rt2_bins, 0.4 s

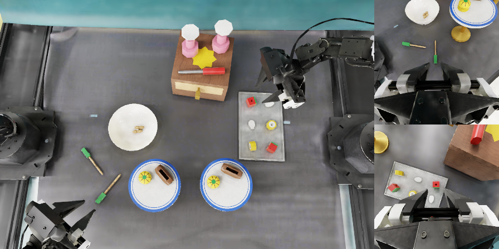R 142 -192 64, -16 48 -86, 95 30 -1, 43. L -170 253 52, 58 -43 -69, -59 -81 1, 29. Camera -173 1 787, 29 1 -96, 3 -100 -1

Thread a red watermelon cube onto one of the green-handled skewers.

0 127 134 110 125 128 130 74 137 122 114 129 128 129 130
